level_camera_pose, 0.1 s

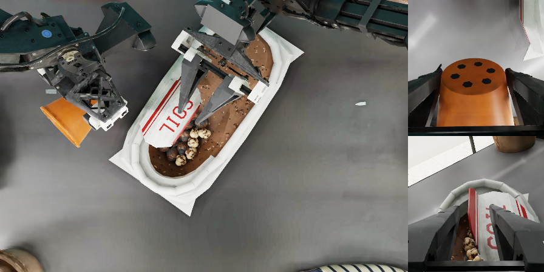R -20 734 50, -55 13 -82, -80 20 57, 24. L -188 771 63, -7 96 -28, 71 -15 -69, 57. Camera 868, 0 100 1, 100 0 0
R495684263445513418420520557024 L453693266493596472571485431057

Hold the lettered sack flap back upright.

R495686262446513417420522556000 L455685265495596474571485432016
